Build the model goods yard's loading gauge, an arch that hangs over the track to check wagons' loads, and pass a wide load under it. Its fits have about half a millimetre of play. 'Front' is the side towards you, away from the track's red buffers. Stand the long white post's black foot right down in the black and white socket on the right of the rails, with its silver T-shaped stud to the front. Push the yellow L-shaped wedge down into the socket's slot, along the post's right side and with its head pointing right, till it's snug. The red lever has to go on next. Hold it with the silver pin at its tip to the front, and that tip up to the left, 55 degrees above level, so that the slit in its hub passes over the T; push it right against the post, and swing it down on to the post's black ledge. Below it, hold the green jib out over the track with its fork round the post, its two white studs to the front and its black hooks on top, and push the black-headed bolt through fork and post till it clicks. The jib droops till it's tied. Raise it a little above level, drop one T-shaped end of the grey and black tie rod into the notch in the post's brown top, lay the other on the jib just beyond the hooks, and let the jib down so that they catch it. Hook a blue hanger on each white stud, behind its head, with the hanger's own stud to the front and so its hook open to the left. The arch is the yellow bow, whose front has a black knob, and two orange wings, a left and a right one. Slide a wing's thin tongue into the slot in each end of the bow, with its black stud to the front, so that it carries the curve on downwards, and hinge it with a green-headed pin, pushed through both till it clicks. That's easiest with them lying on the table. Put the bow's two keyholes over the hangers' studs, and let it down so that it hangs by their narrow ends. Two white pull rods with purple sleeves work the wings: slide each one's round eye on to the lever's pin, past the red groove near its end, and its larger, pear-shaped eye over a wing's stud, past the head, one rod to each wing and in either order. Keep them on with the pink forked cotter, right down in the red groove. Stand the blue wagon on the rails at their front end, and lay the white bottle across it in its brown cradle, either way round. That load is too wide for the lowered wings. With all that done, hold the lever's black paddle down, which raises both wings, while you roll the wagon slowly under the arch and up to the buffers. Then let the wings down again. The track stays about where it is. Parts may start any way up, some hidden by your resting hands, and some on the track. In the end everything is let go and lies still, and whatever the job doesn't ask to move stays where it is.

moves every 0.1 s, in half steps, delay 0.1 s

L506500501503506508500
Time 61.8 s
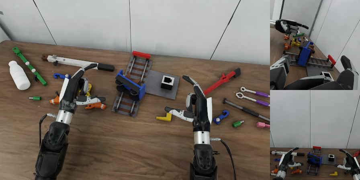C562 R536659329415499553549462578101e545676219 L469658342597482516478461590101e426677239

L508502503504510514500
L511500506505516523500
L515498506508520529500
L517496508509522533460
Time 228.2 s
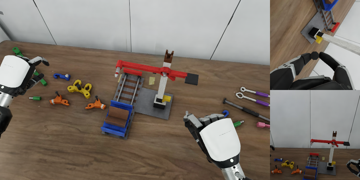C562 R540646300470565570454426549014e585661198 L419657354541579546546439564031e379655246

R496474503504484530490
R498472512506484529490
R496470517508486527490
R498482514505492518490
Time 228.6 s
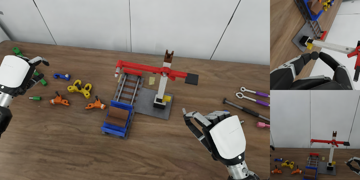C562 R540642301451556567464417543014e586661199 L419657354541579546546439564031e379655246

R496484513504492516490e520484525
R496482513505490518490e524480527
R496488513504490514490
R496490513502492512490
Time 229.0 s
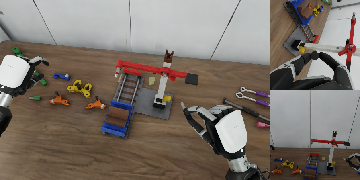C562 R540638303441548566472412539014e588659204 L419657354541579546546439564031e379655246

R495492505501494508490e516484516
R495490505503496508490e518482516
R497492507503494510490
R497490508502494512490
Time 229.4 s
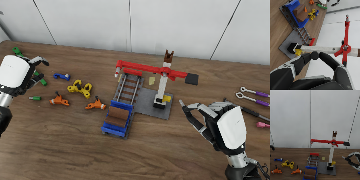C562 R539637305436543564477410537014e590657207 L419657354541579546546439564031e379655246

R497494507501496508490
R496496503503496504490e512486512
R496498501e513486508
hold
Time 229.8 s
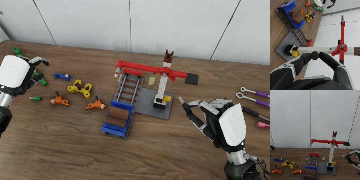C562 R539635306432539562480409535014e591656210 L419657354541579546546439564032e379655246

hold
hold
hold
hold
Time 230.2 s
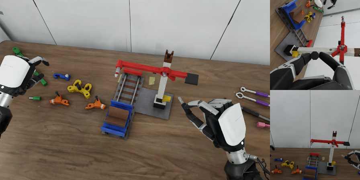C562 R539635306432539562479409535014e592655210 L419657354541579546546439564032e379655246

hold
hold
L492512503495502509500
L485526506493504519500
L475536510490506528500
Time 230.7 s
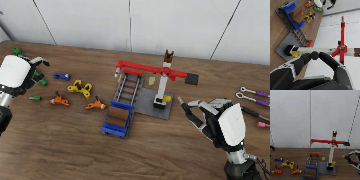C562 R539636306432539562480409535014e592655210 L419659355537582544550443564032e379653247

L471540510486506532500
L469542511485506535500
L469540513487506534500
L469540513487504536500
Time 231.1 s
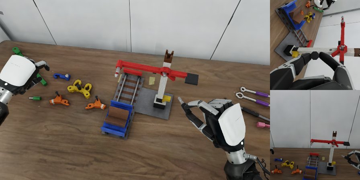C562 R539636306432539562480409535014e592655210 L413668357519592534564462567032e376648251

L469540513487502536500e486460530
L471538512489502534500e488460530
L469538513489502536500
L478538513490500530500
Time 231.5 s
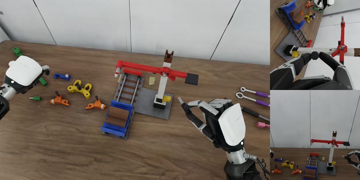C562 R539635306432539562480409535014e592655210 L409677358499596527572482567032e374643255

L488538512493500521500
L495534507497502510500
L502534502
L504528499e503498506
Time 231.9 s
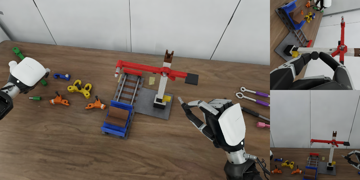C562 R539635306432539562480409535014e592655210 L405683360486596523573494568032e375641259

L504522497e501494506
L502516500
L498512500
L498510502
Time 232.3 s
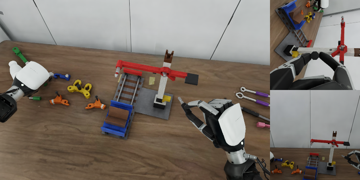C562 R539635306432539562480409535014e592655210 L405688359485596523574495567032e376641259

L500510502
L502508500498498498483
L500504500498498500483
L502504500500500500478
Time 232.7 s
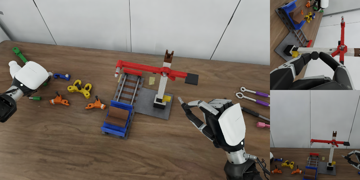C562 R539635306432539562480409535014e592655210 L405689360486596523573495568021e376642259

L502502500500500498485
L502502500500500500491
L502502500500498500491
L502502500500500500491
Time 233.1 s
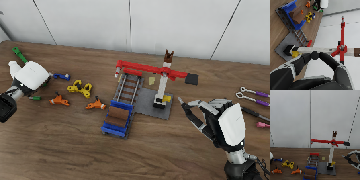C562 R539635306432539562480409535014e592655210 L405689360486596523573495568013e376642259

hold
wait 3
L502492500e492486503
L502484498e488480504
L501468492
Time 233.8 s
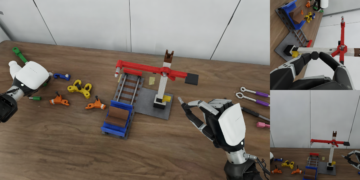C562 R539635306432539562480409535014e592655210 L406689359486596522573495568013e375640259

L495450491
L493442491
L491444491
L493464495
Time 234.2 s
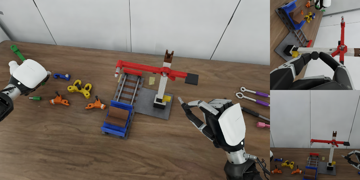C562 R539635306432539562480409535014e592655210 L406681357485596522574496567013e372637259

L496482499
L496494499
L496494501
L496494501
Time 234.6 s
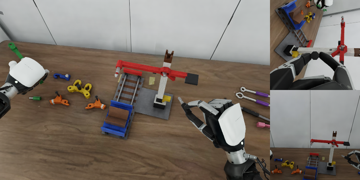C562 R539635306432539562480409535014e592655210 L406679357485596523574495567013e371636258

L494494501
L496494501
L498496500
hold
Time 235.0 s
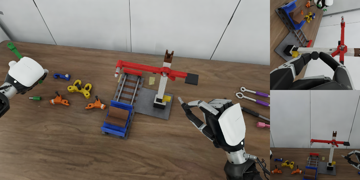C562 R539635306432539562480409535014e592655210 L405678357485596523574495567013e371635258

hold
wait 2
L506496485508496499491
L512490470518492499491
L519488449526490500491
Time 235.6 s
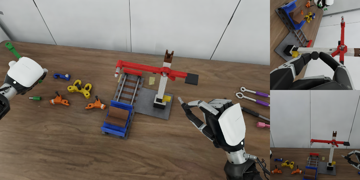C562 R539635306432539562480409535014e592655210 L406676356485594529571490570013e370637254

L525492434528488498491
L532496425530488498491
L533496422530488500491e526584413
L537500420528486498491e547600406
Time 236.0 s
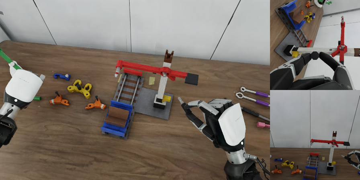C562 R539635306432539562480409535014e592655210 L408671346479586547565476572013e370645244

L533502420527482494491
L531500423528480496491
L530498425526480498491e606600396
L530500429524480499491
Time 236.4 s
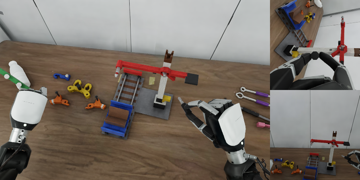C562 R539635306432539562480409535014e592655210 L413665331469570565557459571013e383664225

L529504433522482501491
L536504452515494508491
L538506468510502513491
L540506486505512523491e536514472
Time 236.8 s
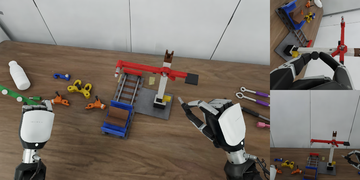C562 R539635306432539562480409535014e592655210 L419665322460559571556454569013e397673213

L546508499500520528491e526510484
L543510506496522529491
L540508508498522529491
L542506510500526530491e488496514
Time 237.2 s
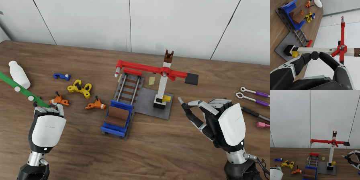C562 R539635306432539562480409535014e592655210 L426665322460552576570464562013e399674211

L542504514501528532491e489496520
L540504514500526530491
L537502517500526530491
L541502516501528532491
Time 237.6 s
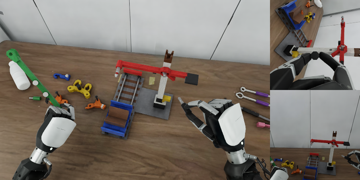C562 R539635306432539562480409535014e592655210 L435666324465544582586480548013e395672215

L542502514503530532491
L542502514502530530491
L541502516502528530491
L541502516504528530491
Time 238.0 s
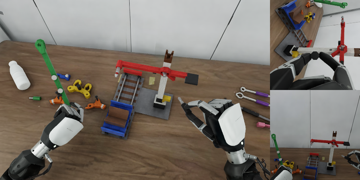C562 R539635306432539562480409535014e592655210 L444667326474537589596500528013e388668225

L543500516504530530491
L543502516504530530491
L541502516506530529491e472458571
L536496513508530527491e470452569
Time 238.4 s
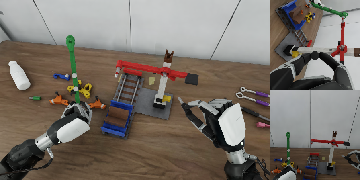C562 R539635306432539562480409535014e592655210 L452668328485531594598515511013e384663233

L532490510508530529491
L524474499512528529491
L517464491516526530491
L511454478518524530491e455432539
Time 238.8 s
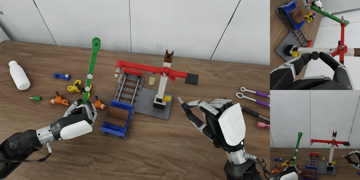C562 R539635306432539562480409535014e592655210 L458666328498524597594533494013e378654244

L506448471520522529491e451422537
L504444469520524529491
L502444471520522529491
L502444471522522529491
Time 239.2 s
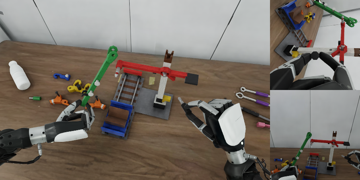C562 R539635306432539562480409535014e592655210 L459655321511512599583554485013e369640250

L503444467522524529491e466410531
L503444467520522529491e468400533
L502442469523522531491
L502440473524522529491
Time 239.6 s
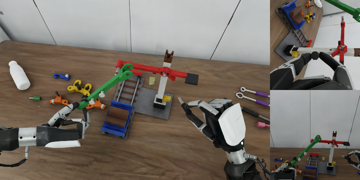C562 R539635306432539562480409535014e592655210 L460648314523504597570569481013e364627254

L502442471522522529491
L502444471523520531491e489408522
L502440473525520531491e493402523
L503438477525520531491
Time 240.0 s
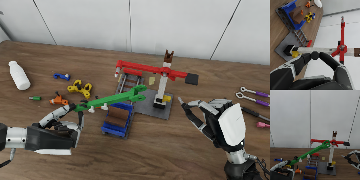C562 R539635306432539562480409535014e592655210 L461638307537497593553583482013e362613258

L504438483524520529491
L504448501522514527491
L503458522520510525491e516434528
L505474550515504520491e523444535
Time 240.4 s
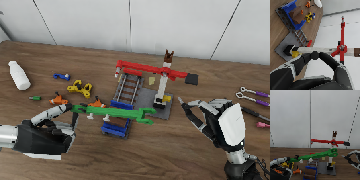C562 R539635306432539562480409535014e592655210 L461630304549494587534593487013e363601261

L503486574512498516491
L504492566508496511491
L509500561503496508491
L508506570503496510491e534474538
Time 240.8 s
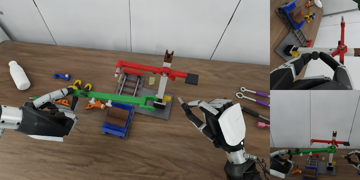C562 R539635306432539562480409535014e592655210 L461629316548494587524597493013e368594268

L508508580503494510491e538468541
L506506582501492510491
L508504582501492510491
L508506580502494512491
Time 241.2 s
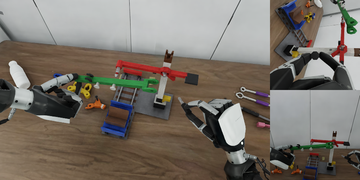C562 R539635306432539562480409535014e592655210 L462631329545497589519598494013e373591274

L508510580502494512491e548470540
L504510582502490512491e552464539
L497506589502488514491
L504506584500492512491
